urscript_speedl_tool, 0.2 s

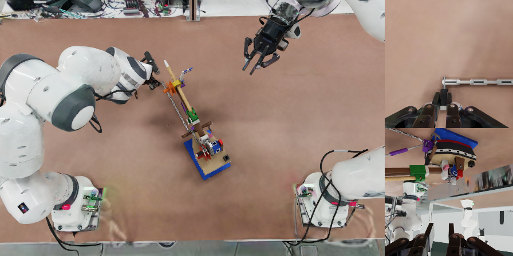R 190 668 459, -55 40 -74, 81 2 -59, 22. L -194 1026 618, 37 90 20, 47 1 -88, 10. Camera 1042, -1 94 34, 100 1 0

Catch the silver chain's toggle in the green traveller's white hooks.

speedl(in_tool([0.000, 0.000, 0.000, 0.00, 0.00, 0.00]), a=5) # right
rq_move(191) # right
speedl(in_tool([-0.001, -0.001, -0.001, -0.01, -0.03, -0.01]), a=5) # left
rq_move(255) # left
